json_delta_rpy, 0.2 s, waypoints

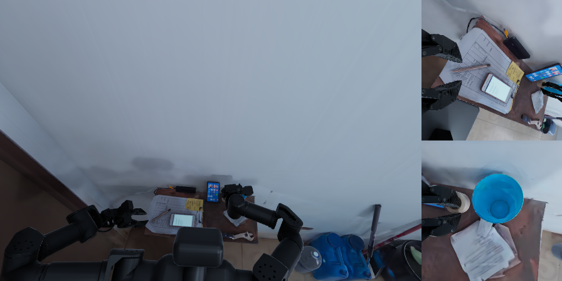R 464 -129 45, 17 4 -98, -96 -20 -17, 11. L 299 324 108, 32 -56 -77, -87 -50 0, 39. Camera -52 -37 1257, 64 3 -77, 8 -100 3

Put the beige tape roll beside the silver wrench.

{"right": {"position": {"x": -3.2, "y": -1.1, "z": 12.9}, "rotation": {"roll": -0.2, "pitch": -0.2, "yaw": 0.0}, "grip": 0.00}, "left": {"position": {"x": 0.1, "y": 0.1, "z": 0.1}, "grip": 0.43}}
